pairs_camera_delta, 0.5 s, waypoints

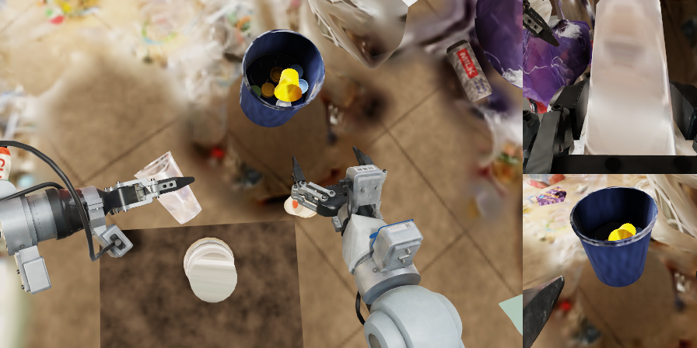R 99 -35 647, -24 -72 65, 97 -16 18, 101. L -127 14 636, 80 -21 55, -54 14 83, 57. Camera 865, 15 -14 -98

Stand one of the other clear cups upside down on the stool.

L: position x=-14 y=+25 z=-23 rotation rx=-25.9 ry=+8.9 rz=-21.0 grip=-2
